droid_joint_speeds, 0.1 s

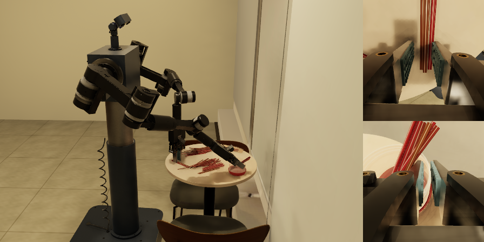R joints -27 62 -75 26 33 57, 646 -120 60, 71 29 -64, 38 -93 0, 8. L joints 22 96 -64 111 -83 145, 309 4 19, 0 0 -100, -60 -80 0, 23. Camera 521 -1775 891, -10 93 -34, 99 11 0

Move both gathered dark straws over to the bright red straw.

[0.00, 0.00, 0.00, 0.00, 0.00, 0.00, 0.96, 0.01, 0.10, 0.09, 0.01, 0.00, 0.00, 0.72]
